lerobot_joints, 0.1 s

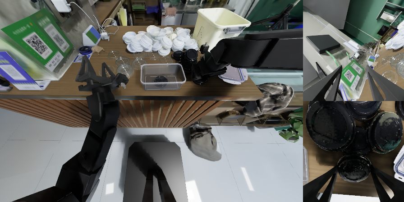R joints -90 48 104 -116 -99 -56 57, 542 -224 20, 24 0 -97, 19 -98 5, 81. L joints -5 -14 -17 130 -69 9 -35, 471 214 157, 85 23 46, 52 -38 -77, 60. Torso joints 15. Base. Camera 219 27 338, 50 1 -87, 0 -100 -1
{"right_j1.pos": -90.4, "right_j2.pos": 47.8, "right_j3.pos": 104.4, "right_j4.pos": -115.7, "right_j5.pos": -98.9, "right_j6.pos": -56.3, "right_j7.pos": 57.0, "right_grip.pos": 81, "left_j1.pos": -4.6, "left_j2.pos": -14.5, "left_j3.pos": -16.8, "left_j4.pos": 129.9, "left_j5.pos": -68.7, "left_j6.pos": 9.2, "left_j7.pos": -34.6, "left_grip.pos": 60, "t1.pos": 15.3, "forward.pos": 0.0, "left.pos": 0.0, "turn_left.pos": 0.0}

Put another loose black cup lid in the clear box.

{"right_j1.pos": -90.6, "right_j2.pos": 47.9, "right_j3.pos": 104.4, "right_j4.pos": -115.8, "right_j5.pos": -99.0, "right_j6.pos": -56.4, "right_j7.pos": 57.5, "right_grip.pos": 80, "left_j1.pos": -4.6, "left_j2.pos": -14.5, "left_j3.pos": -16.8, "left_j4.pos": 129.9, "left_j5.pos": -68.7, "left_j6.pos": 9.2, "left_j7.pos": -34.6, "left_grip.pos": 60, "t1.pos": 15.3, "forward.pos": 0.0, "left.pos": 0.0, "turn_left.pos": 0.0}
